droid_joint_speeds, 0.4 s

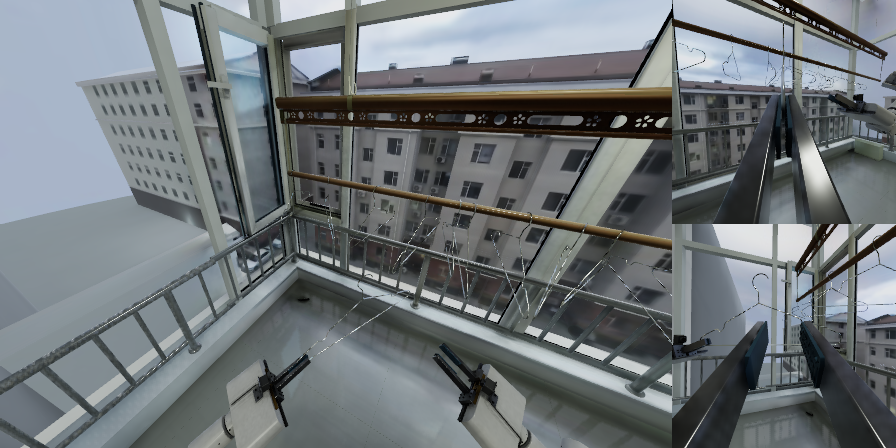R joints -83 41 28 -82 34 -68 3, 361 -268 -25, 64 65 41, 71 -71 2, 28. L joints -73 -81 134 -88 22 -42 -15, 358 76 -48, 51 -79 34, -84 -54 -1, 2. Torso joints 85. Base. Camera 49 -1 508, 88 0 -47, 0 -100 0

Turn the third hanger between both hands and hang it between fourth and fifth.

[-0.35, 0.20, 0.23, -0.12, 0.24, 0.05, -0.51, 0.70, 0.23, -1.23, -0.28, 0.62, 0.05, 0.06, 1.01, 1.00, 0.000, 0.000, 0.000, 0.000]
